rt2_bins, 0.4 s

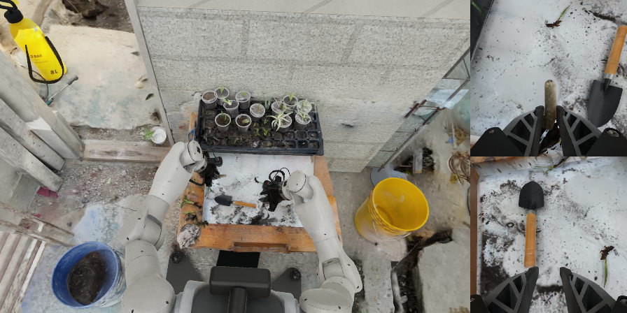R 453 -93 70, 11 53 -84, 98 -20 1, 25. L 536 102 81, 8 -42 -90, -98 -18 -1, 12. Camera -12 15 1296, 47 1 -88, 5 -100 2

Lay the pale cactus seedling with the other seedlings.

0 177 128 115 118 131 102 176 138 188 116 140 129 120 223
